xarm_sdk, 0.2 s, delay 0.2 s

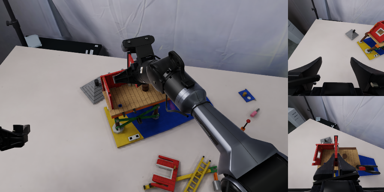R 435 42 254, 60 40 -69, 52 -85 -5, 6. L 211 346 215, 70 12 -70, 16 -99 -1, 87. Camera -16 -55 734, 60 10 -79, 16 -99 0
right.set_servo_cartesian([435.2, 42.5, 253.8, -176.0, -46.2, 28.5])
right.set_gripper_position(50)
left.set_servo_cartesian([211.0, 346.2, 215.1, -179.2, -45.3, 8.6])
left.set_gripper_position(739)

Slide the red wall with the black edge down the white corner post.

right.set_servo_cartesian([433.8, 44.4, 244.7, -180.3, -45.4, 31.3])
right.set_gripper_position(0)
left.set_gripper_position(746)
